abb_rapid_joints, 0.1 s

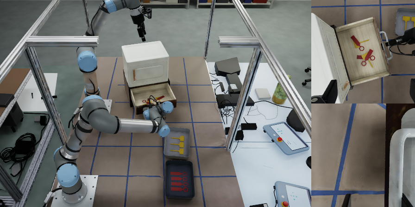R joints 115 -56 83 -125 -52 192, 518 203 142, -18 61 -77, -20 74 64, 58. L joints -73 -91 -32 -132 86 16, 426 336 692, 26 0 -97, -1 -100 0, 87. Camera 496 -1158 1490, 0 74 -68, 100 0 0
T_ROB_R: MoveAbsJ [115.2,-55.7,83.3,-125.0,-52.3,191.7], vmax, fine, tool0;
T_ROB_R: g_MoveTo 57.9;
T_ROB_L: MoveAbsJ [-73.3,-91.1,-32.5,-131.9,86.1,16.4], vmax, fine, tool0;
T_ROB_L: g_MoveTo 87.3;

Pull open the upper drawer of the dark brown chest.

T_ROB_R: MoveAbsJ [115.3,-55.7,83.1,-125.0,-52.3,191.9], vmax, fine, tool0;
T_ROB_R: g_MoveTo 57.7;
T_ROB_L: g_MoveTo 87.8;
